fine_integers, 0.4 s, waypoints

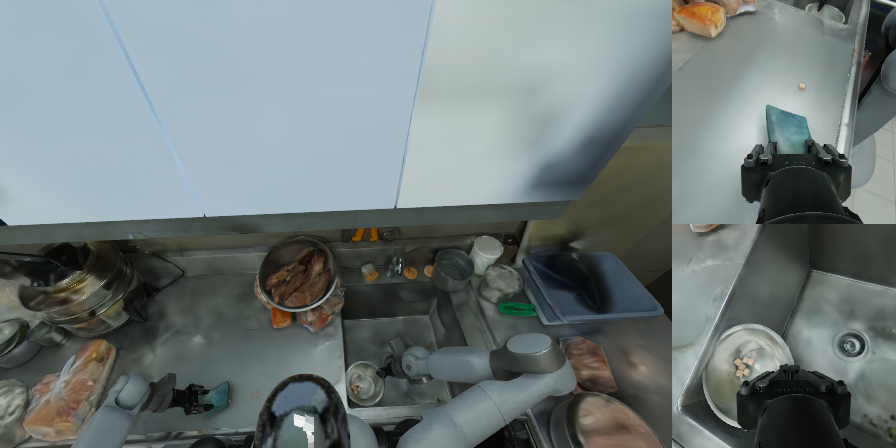R 292 -219 316, 19 31 -93, 38 -90 -22, 2. L 216 379 377, 9 -58 -81, -92 -35 15, 39. Camera -65 -51 1569, 68 -3 -73, -5 -100 -1
29239,-21856,31591,-27952,-5183,-3545,248,21599,37885,37749,21948,-14350,5705,3910

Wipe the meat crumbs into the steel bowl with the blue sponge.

29218,-21865,31580,-27970,-5180,-3541,0,22317,30015,37781,21703,-14620,5718,2471
